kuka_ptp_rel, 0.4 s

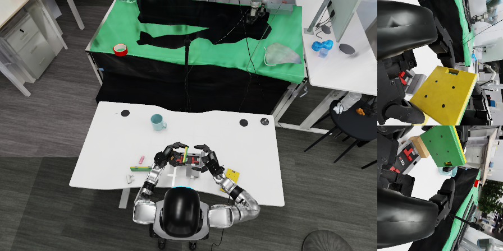R joints -19 -56 41 -23 43 5 -31, 289 -39 240, 9 99 -11, 96 -6 26, 89, tips -15 31 131, -16 135 130, -48 45 63. L joints -16 15 -17 7 -18 3 -10, 309 7 207, -12 -99 -5, -96 13 -24, 75, tips 2 -43 133, -1 -130 132, -40 -46 63. Camera -133 -16 1255, 51 1 -86, 5 -100 2

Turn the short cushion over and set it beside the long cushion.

R: PTP_REL {A1 -0.29, A2 1.59, A3 -0.24, A4 -0.59, A5 1.20, A6 0.97, A7 -1.41}
R: GRIP(95.1)
L: PTP_REL {A1 0.09, A2 0.10, A3 -0.15, A4 -0.16, A5 -0.11, A6 -0.05, A7 0.21}
L: GRIP(31.6)
